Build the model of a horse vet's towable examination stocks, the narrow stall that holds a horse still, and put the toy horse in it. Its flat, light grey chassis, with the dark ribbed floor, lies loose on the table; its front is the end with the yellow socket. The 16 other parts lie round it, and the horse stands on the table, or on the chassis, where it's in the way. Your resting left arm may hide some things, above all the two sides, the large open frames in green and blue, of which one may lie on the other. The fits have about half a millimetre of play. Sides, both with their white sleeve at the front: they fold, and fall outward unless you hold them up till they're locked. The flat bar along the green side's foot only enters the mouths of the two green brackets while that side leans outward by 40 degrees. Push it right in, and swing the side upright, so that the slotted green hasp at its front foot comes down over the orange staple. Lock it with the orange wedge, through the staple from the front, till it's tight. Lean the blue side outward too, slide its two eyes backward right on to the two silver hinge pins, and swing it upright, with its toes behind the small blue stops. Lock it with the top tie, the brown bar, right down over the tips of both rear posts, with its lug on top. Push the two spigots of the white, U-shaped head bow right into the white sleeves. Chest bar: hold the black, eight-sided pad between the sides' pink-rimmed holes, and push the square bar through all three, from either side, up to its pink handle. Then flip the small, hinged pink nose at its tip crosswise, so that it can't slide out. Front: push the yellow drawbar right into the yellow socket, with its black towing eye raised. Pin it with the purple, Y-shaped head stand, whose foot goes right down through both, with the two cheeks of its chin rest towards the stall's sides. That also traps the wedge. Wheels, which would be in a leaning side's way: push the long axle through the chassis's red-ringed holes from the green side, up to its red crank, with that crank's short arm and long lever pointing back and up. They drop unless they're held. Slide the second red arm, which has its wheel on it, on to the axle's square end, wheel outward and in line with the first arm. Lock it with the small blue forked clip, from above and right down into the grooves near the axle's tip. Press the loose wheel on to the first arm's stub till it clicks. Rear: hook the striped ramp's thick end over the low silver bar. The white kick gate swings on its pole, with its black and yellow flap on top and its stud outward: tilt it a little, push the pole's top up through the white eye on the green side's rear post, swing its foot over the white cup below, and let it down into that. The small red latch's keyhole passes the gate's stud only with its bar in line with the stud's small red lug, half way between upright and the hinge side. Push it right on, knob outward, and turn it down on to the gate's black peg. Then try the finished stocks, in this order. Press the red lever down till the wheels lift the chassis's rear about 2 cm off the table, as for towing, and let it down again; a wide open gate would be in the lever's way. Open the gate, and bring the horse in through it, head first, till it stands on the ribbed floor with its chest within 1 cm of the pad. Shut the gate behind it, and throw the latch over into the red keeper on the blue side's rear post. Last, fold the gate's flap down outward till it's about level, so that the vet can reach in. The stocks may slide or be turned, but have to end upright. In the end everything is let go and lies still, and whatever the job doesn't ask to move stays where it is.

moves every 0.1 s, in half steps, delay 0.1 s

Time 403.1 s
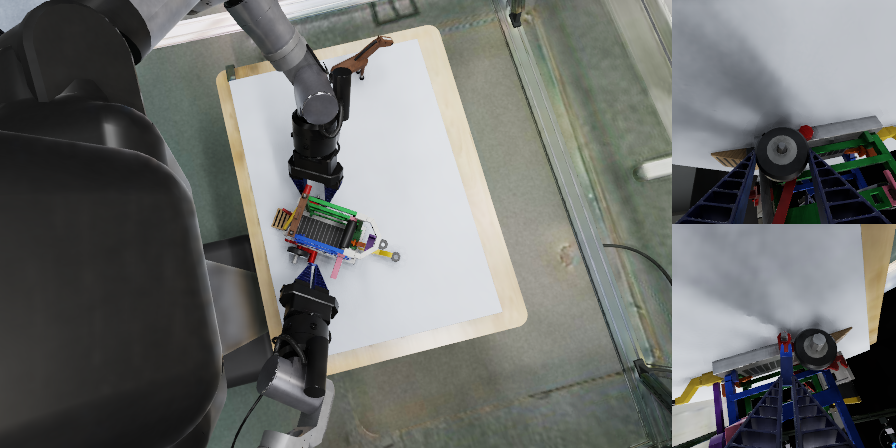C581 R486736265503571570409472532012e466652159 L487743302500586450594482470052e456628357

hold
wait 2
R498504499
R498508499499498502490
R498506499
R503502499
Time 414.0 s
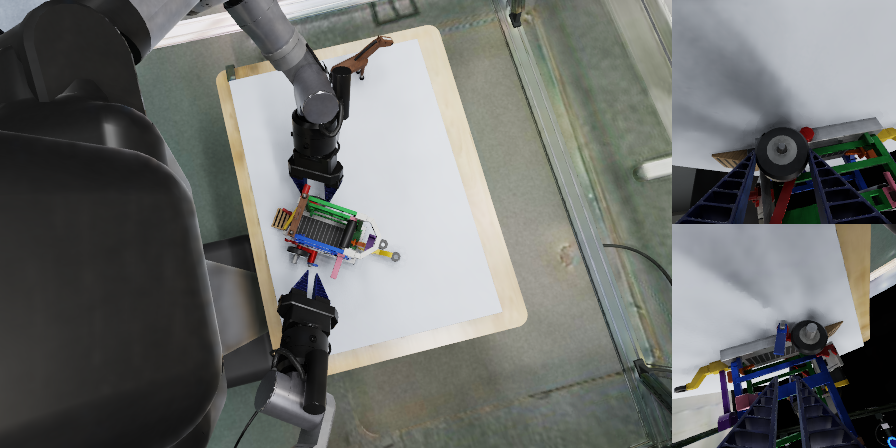C581 R485731261502571570409472531020e466648153 L487743302500586450594482470052e456628357

L498500495
L500500500
hold
hold
hold
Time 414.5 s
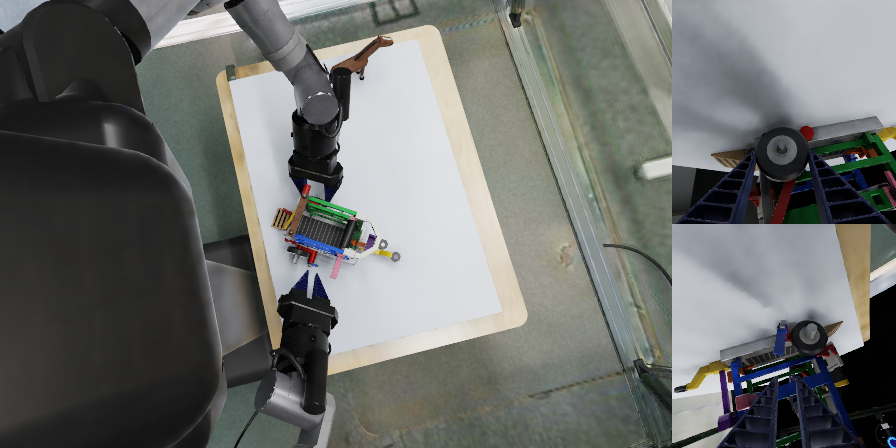C581 R485731261502571570409472531020e466648153 L487743302500586450594482470052e456628357

hold
L501500503
L500500504
L502500505
L501500507
L502500505
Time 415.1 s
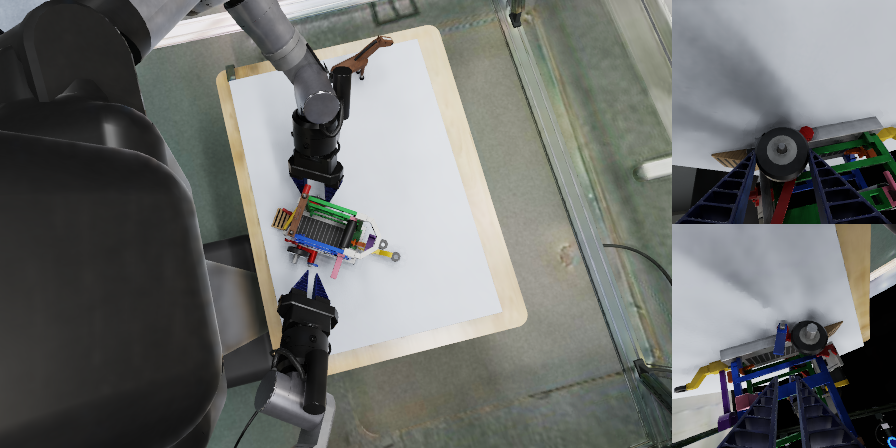C581 R485731261502571570409472531020e466648153 L487743302500586449594482470052e456628357

L500502504
L500502504
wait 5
L501500503
L503500503
hold
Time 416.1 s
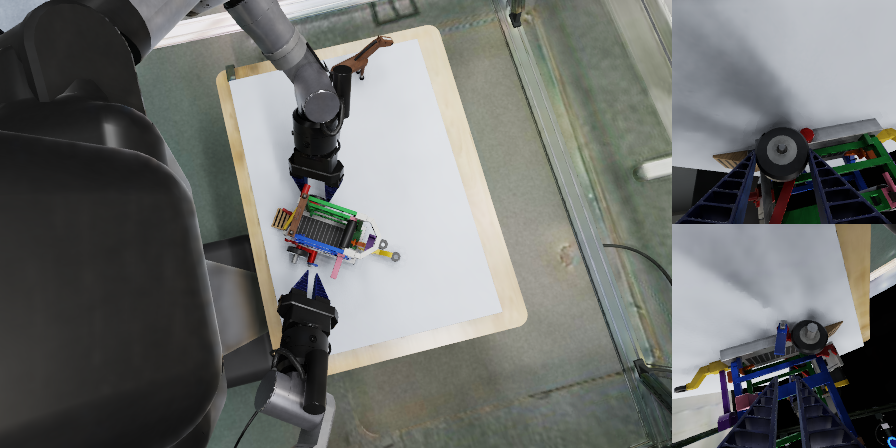C581 R485731261502571570409472531020e466648153 L487743303500586450594482470052e456628357

hold
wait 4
R495502502496498500506
R491506505490498503506
R487508512486498503500
R484510513481496503500
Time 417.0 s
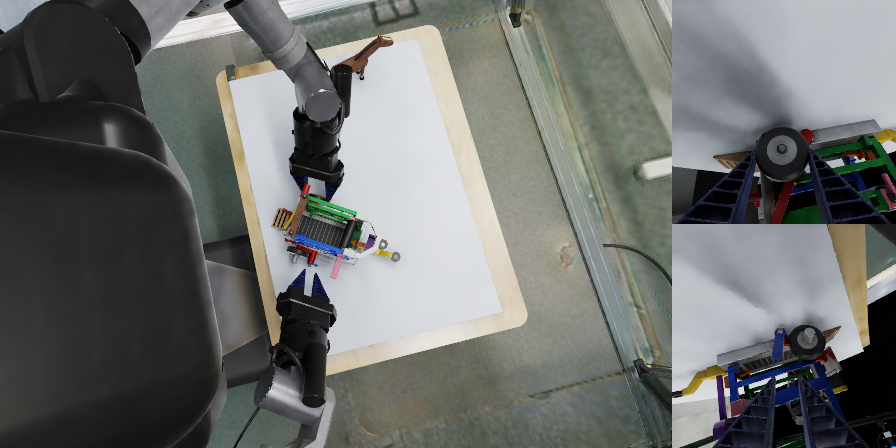C581 R484732261500575566409473531024e464650155 L487743303500586450594483470052e456628357

R483510515481496505500
R486510514479496504500
R483510515477496504500
R482510518479496504500
R479514520479494504500
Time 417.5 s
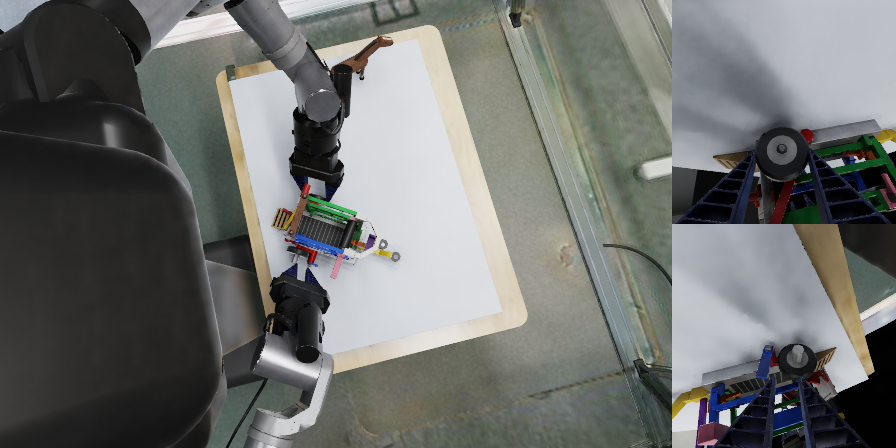C581 R479735265494586550409475533025e462656165 L487743303500586450594483470052e456628357

R481520516477494504500
R488526514484496502500
R493530512494498500500
R498532506
R497528507
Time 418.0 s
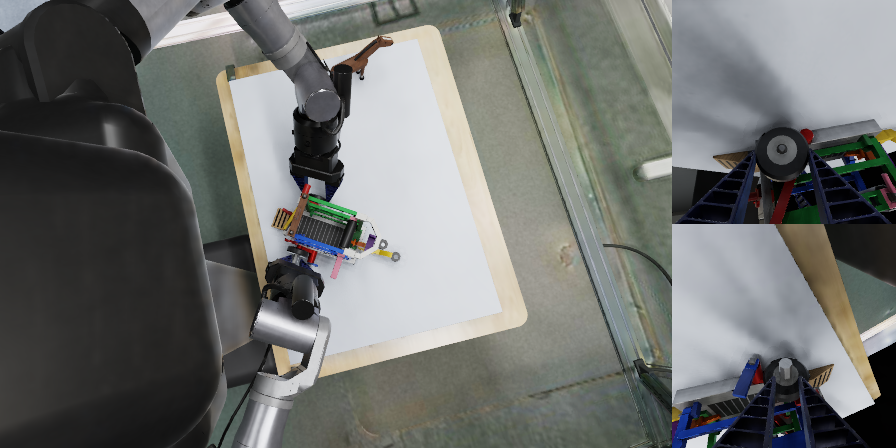C581 R475741269491592539408477533025e463660176 L487743303500586450594482470052e456628357

R500516504
R499506497
hold
hold
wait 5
R502502501500500500476
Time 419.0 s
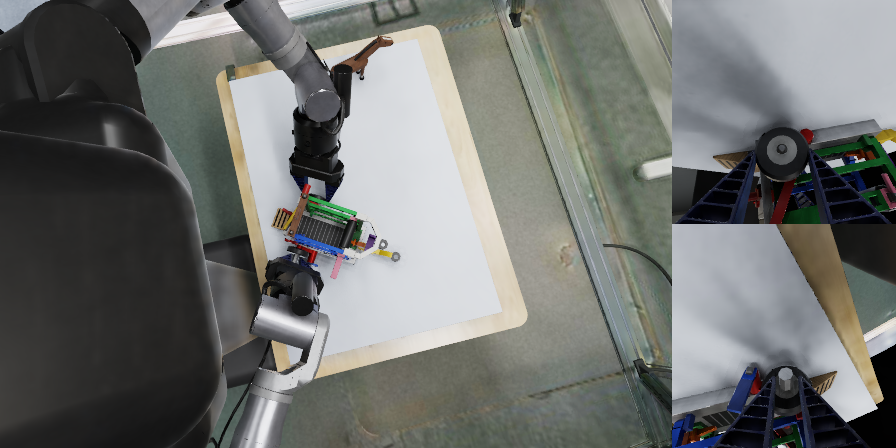C581 R475744270491592538408478533025e462660178 L487743303500586450594482470052e456628357

R501502503500500500476
R501502503500500500488
R501502503500500500488
R501502503500500500488
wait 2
R502502501501502503490 L500500504
R502500501 L501500507
R502500501500500504490 L502500512
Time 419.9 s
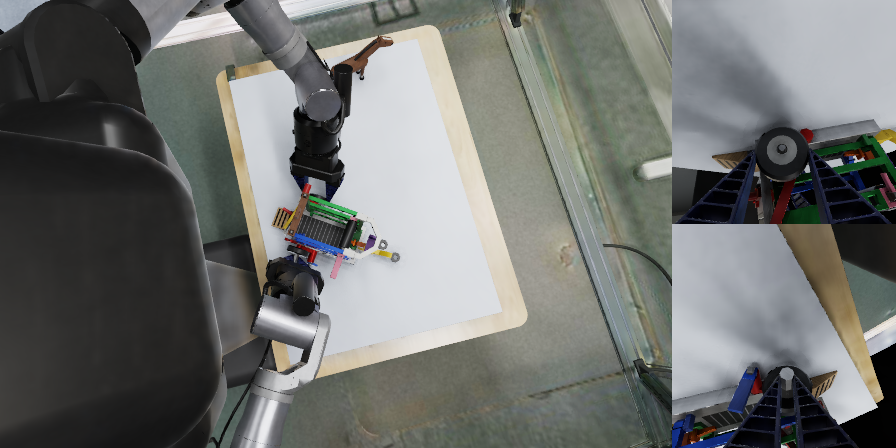C581 R475744270491592539408477533013e463660178 L488743303500586450594482470052e456628357

R501500498502500505490 L502500516
L503500519
R501500498500500504490 L504502521
R501500498500500506490 L504502521
R501500498500500504490 L503502519
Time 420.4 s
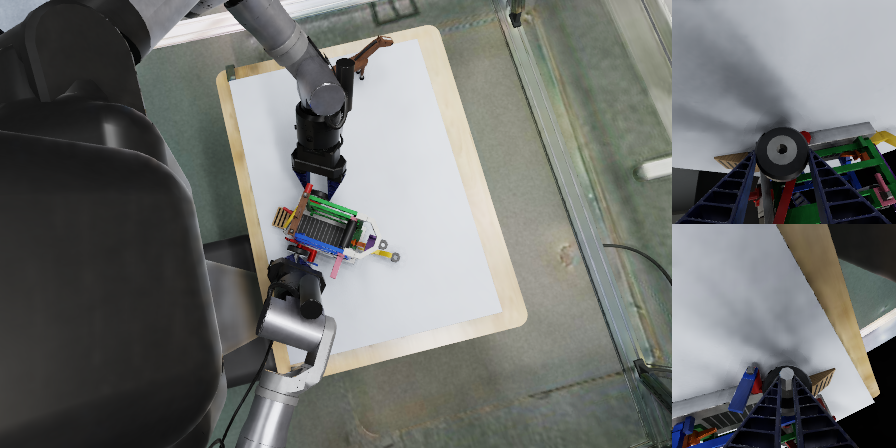C581 R475743270487591540409473533013e464660177 L489743306500586449594482470052e455629357

R501500498500500504490 L500502515
Re516498498 L498502514
L494502509
L493502506
L492502503
